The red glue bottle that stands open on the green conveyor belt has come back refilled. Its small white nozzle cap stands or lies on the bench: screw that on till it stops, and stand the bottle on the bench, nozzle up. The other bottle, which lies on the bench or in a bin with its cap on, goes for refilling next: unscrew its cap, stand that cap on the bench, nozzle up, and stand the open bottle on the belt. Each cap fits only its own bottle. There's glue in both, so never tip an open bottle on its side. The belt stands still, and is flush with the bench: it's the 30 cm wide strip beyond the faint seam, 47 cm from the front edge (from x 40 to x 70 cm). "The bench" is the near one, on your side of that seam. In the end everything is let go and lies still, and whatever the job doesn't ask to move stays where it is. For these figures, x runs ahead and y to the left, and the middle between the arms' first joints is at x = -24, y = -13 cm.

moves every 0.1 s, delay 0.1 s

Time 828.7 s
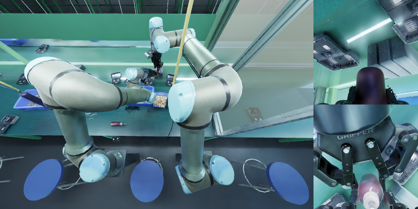C564 R500645405501600500441500580034 L501656406553557562424500565037

R500477501
R500461500
R500454500
R500458500 L496500491500503500490
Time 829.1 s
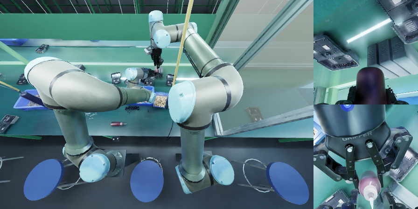C564 R500636405501600500441500580034 L501656406553558562424500565037

R500468500 L492500483500506500490
R500484500 L487498470500510500490
R500494500 L485497463501512500490
L481496450501516500490
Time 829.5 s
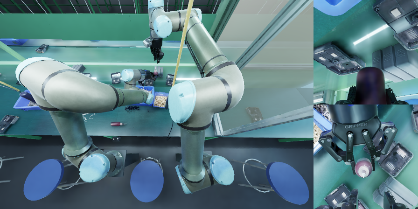C564 R500626405500600501440500580034 L498657399558558557429500571037

L478496442501518500490
L475495433500520500490
L474496429500521500490
L473498427501522500490
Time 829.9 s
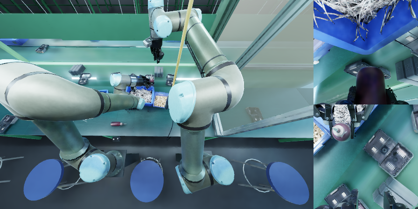C564 R500626405500600501440500580034 L490656377569558543447500585037

L472500428501522500490
L472504428501522500490
L472507429500523499490
L473511428500523499490
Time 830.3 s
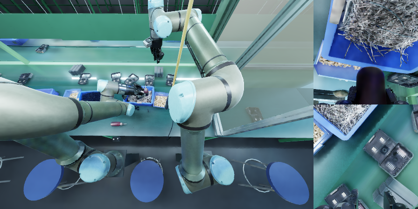C564 R500626405500600501441500580034 L480657351578558522473500596037

L473512428501522500490
L475514428501521500490
L476516430501521500490
L481525441500518499490
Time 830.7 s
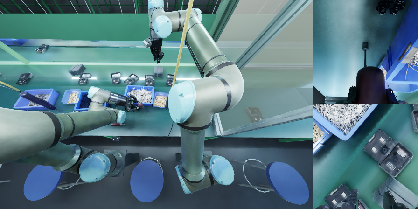C564 R500626405500600500441500580034 L470662324582558499501500600037

L484533451501515500490
L490539470500509500490
L494537482500505500490
L498529494
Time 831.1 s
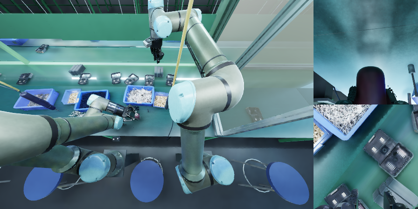C564 R500626405500600500441500580034 L465674308580558486518500598037

L500522497
L500510500501500500517
L500504500500500500517
L500500500500500500517
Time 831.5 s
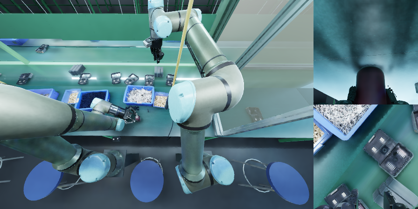C564 R500626405500600500441500580034 L464681307580558485518499598040

L500500500500500500511
hold
hold
L495493502
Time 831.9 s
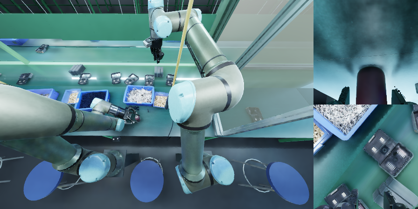C564 R500626405500600500441500580034 L464682307580558485518499598054

L490487502
L483476504
L479472504
L480472505
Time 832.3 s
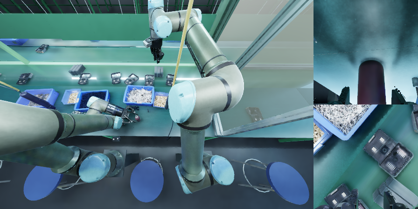C564 R500626405500600500441500580034 L460676307580558485518500598054

L483478504
L488489502501500504500
L490496500501499509500
L489502496502498517500
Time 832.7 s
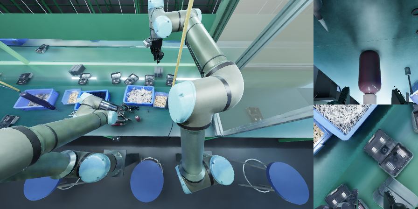C564 R500626405500600500441500580034 L454669308579560486518500598054

L487503494502498522500
L482505493503498529500
L480505492503497532500
L478505491503496535500
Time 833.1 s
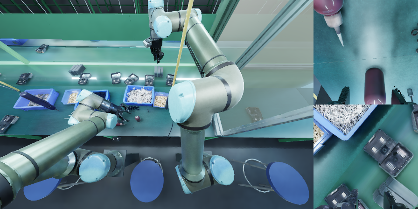C564 R500626405500600500441500580034 L449671306558581489515502599054

L478505491503496535500
L478505492503497535500
L477504492503497535500
L478503491503497535500
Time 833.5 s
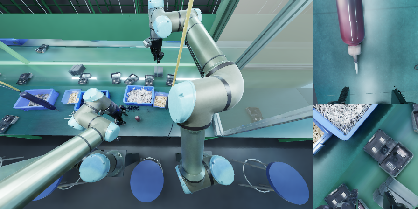C564 R500626405500600500441500580034 L440673303517598494509504600054

L478503492504496535500
L479503492504497534500
L479502493503496534500
L482501493502497530500
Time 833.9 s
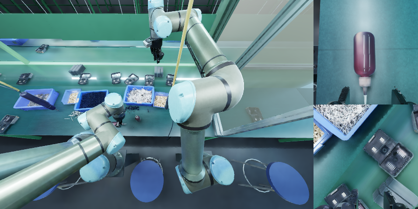C564 R500626405500600500441500580034 L432674300473596498503503600054

L484501494502497526500
L489501496502499518500
L492501497502499513500
L497501499501500506500
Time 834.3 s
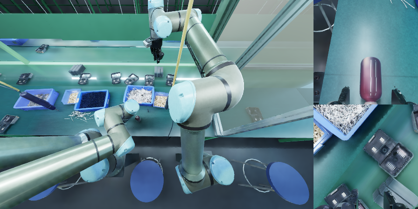C564 R500626405500600500441500580034 L427674297446584499499501600054

hold
hold
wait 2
L496505501
L492510502
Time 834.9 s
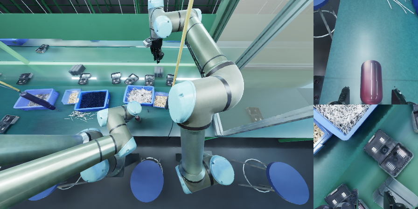C564 R500626405500600500441500580034 L426675297443582499499500600054

L485517502
L483520502500501500500
L482521500
L484520500
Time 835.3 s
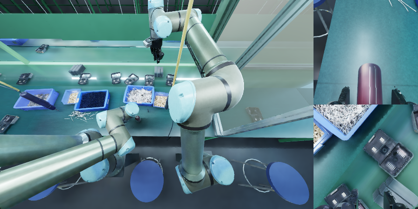C564 R500626405500600500441500580034 L421680298443582500500500600054

L488516500
L491512500
L496506499500500501460
L498503499500500501460
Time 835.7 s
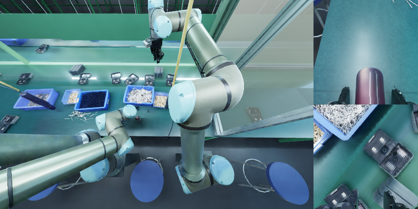C564 R500626405500600500441500580034 L417686298443582500500500600053

L499500500500500500460
L499500500500500500463
L499500500500500500463
L500501500500500500463
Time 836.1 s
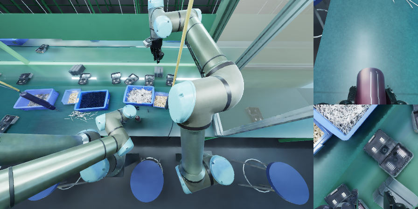C564 R500626405500600500441500580034 L417686298442582500500500600037

L502491503500500498490
L505482506500500497490
L516472519500500491490
L524470529499500487490
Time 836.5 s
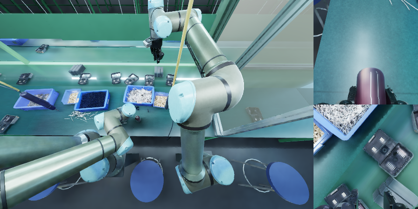C564 R500626405500600500441500580034 L418682300445583500500500600037

L536468543500500480490
L542468549500500477490
L547471555500499474490
L548473555500499474490
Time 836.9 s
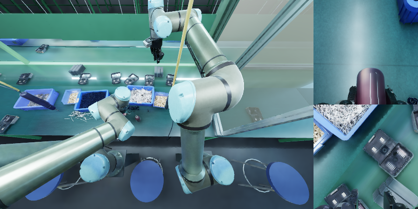C564 R500626405500600500441500580034 L431671315467594500500500600037

L549478556500499474490
L550480557500500474490
L549484559500500473490
L549486560500500473490
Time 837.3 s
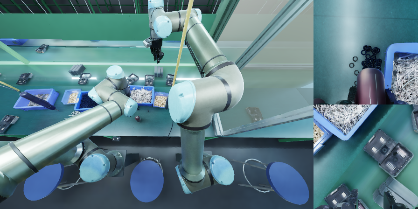C564 R500626405500600500441500580034 L449663336500600500499500600037

L548490560500500474490
L549492561500500475490
L548495561500500475490
L547497562500500475490
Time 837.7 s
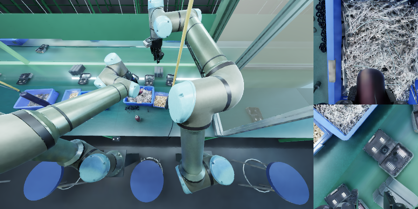C564 R500626405500600500441500580034 L467659358532595500499501600037

L546498562500501476490
L546498563500501477490
L546498562500501477490
L545498561500500477490
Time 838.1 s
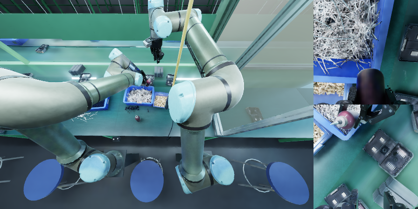C564 R500626405500600500441500580034 L484658381559580499500501600037

L540497554500500479490
L534497548500500482490
L525497534500501487490
L519498526500501490490
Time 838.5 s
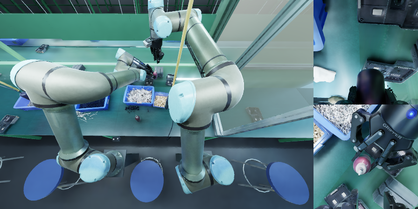C564 R500626405500600500441500580034 L498657400578563499501500600037

L509498512500500495490
L503500506
hold
hold
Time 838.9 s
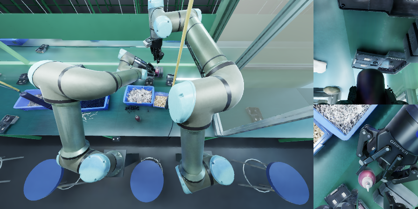C564 R500626405500600500441500580034 L502657404582558499501500600037

hold
R500508500
R501516500
R501529499
R502534499499500501500
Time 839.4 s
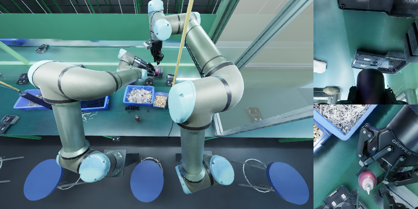C564 R500630405501600500441500580034 L502657404582558499501500600037

R502534499
R502531500
R501525500
R501519501
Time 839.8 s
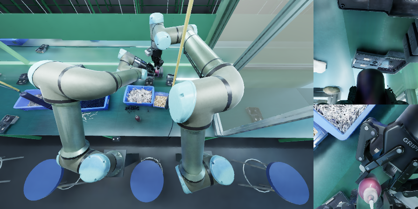C564 R500642404500600499440500580034 L502657404582558499501500600037

R501509501500500500466
R501505501500500500466
R501501501500500500468
R501501501500500500480
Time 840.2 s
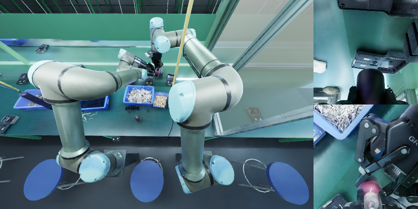C564 R500646404500600499440500580019 L502657404582558499501500600037

R501501501500500500481
R501500500500500500481
R501500500500482500490
R501501500500464500490
R501501500501451500490
R501500500501451500490
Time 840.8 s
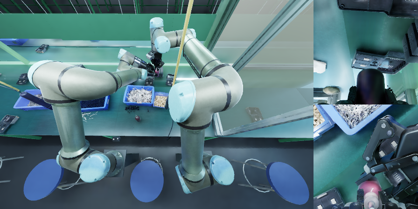C564 R500646404500600499421500561019 L502657405581558499501500600037

R501500500500451500490
R501500501500450500490
R501500501500447500490
R501499501500443500490
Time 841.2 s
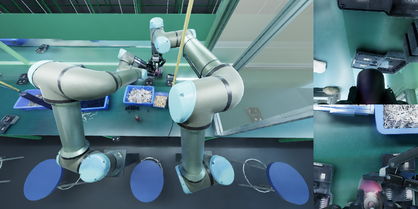C564 R500646404500600499400500502019 L501657405582558499501500600037

R501498500500441500490
R501498500500440500490
R500498500500440500490
R500498500500440500490
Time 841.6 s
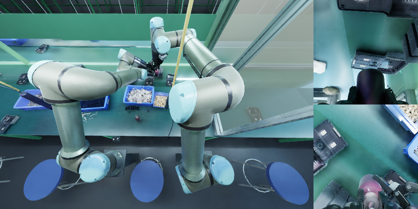C564 R500645405500600500426500433019 L501657405581558499501500600037

R500495500500462500490
R500491500500484501490
R500484500
R499481500
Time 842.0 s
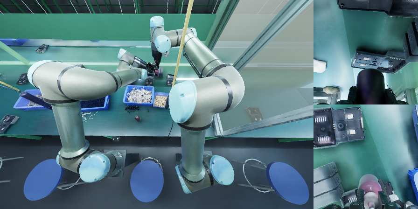C564 R500643404500600499461499408019 L502657405582558499501500600037

R500485500
R500492500
R500496500
R500497500
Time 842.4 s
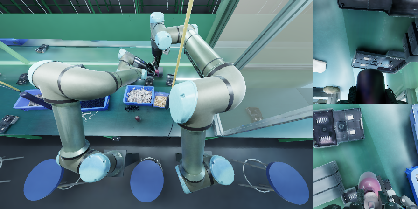C564 R500640404500600499461499408019 L502657404582558499501500600037

R500497500
R500497500
R500498500
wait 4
R505504495 L495501506
R511507490 L490503513500499500490
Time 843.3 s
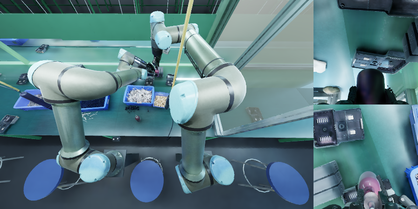C564 R500639404500600500461499408019 L502657405582558499501500600037

R521512481 L481505524500497500490
R526514476 L476507529500496500490
R535518467 L468508539500496500490
R541520462 L463510544500495500490
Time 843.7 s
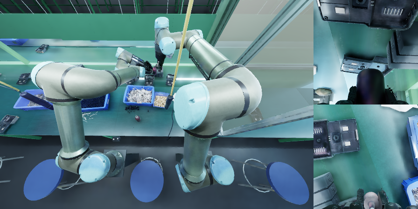C564 R508643397500600500461500408019 L495658413582558502497500600037

R548525458 L457511552500494499490
R550528457 L455512555500494499490
R550533456 L454514557500494500490
R549535455 L455516555500494500490
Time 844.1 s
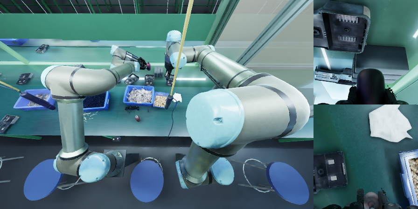C564 R525652382500600500461500408019 L480662432582557508490500600037

R544535451 L463527544500495500490
R540534447 L471536534500496500490
R533529440 L484540518
R530525437 L491537510
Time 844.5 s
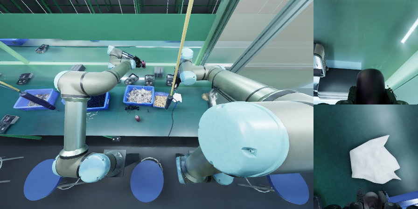C564 R540665364500600500461500408019 L467671447581557513485500599037

R526520434 L497528502
R524520434 L498521501
R518525442 L499510500500500500517
R513531451 L499506500500500500517
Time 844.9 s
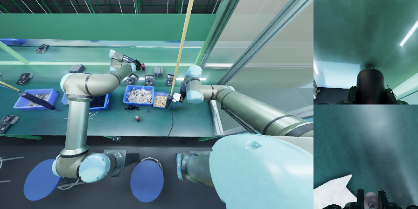C564 R550673340500600500461500408019 L466681449581558513484500599037

R507535469 L499501500500500500517
R504534480 L499501500500500500512
R501528493
R501522496
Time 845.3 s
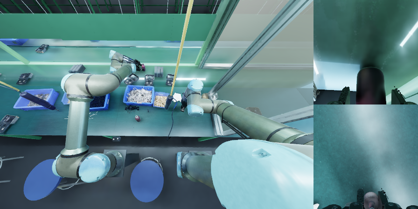C564 R553684329500600500461500408019 L466681449581558513484500599054

R500511499500500499517 L495495499
R500505499500500499517 L490488498
R500501499500500499517 L482477497
R500501499500500500509 L478470497
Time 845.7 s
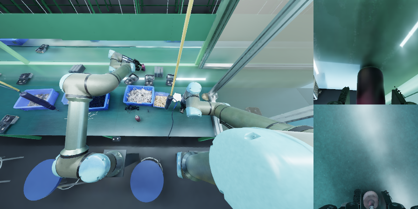C564 R553688329500600500461500408031 L463679448581558513484500599054

L479471497
L483475497
R500492500 L491486498
R500482500 L496493499
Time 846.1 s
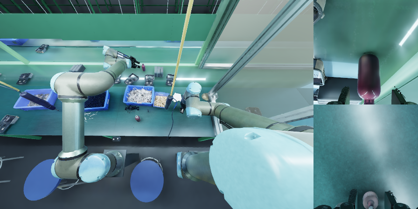C564 R553688329500600500461500408036 L457670447581558513484500599054

R500467500
R500459500
R500461501
R500467501
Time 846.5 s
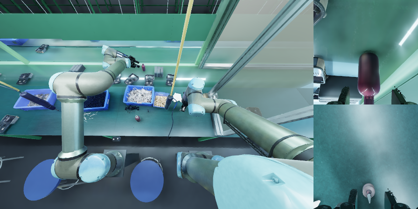C564 R553677329500600500461500408036 L456670447581558513484500599054

R500482501
R500492500
hold
hold
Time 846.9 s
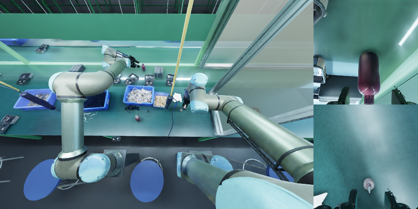C564 R553670329500600500461500408036 L456669447581558513484500599054

hold
hold
hold
hold
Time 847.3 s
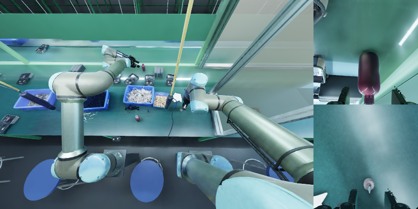C564 R553670329500600500461500408036 L456669447581558513484500599054

hold
hold
hold
hold
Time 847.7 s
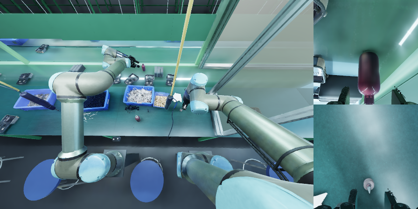C564 R553670329500600500461500408036 L456669447581558513484500599054

hold
hold
hold
hold
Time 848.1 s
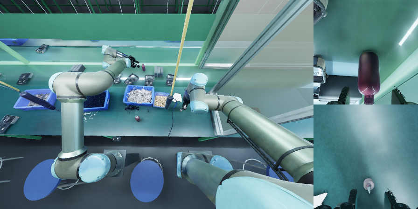C564 R553670329500600500461500408036 L456669447581558513484500599054

done
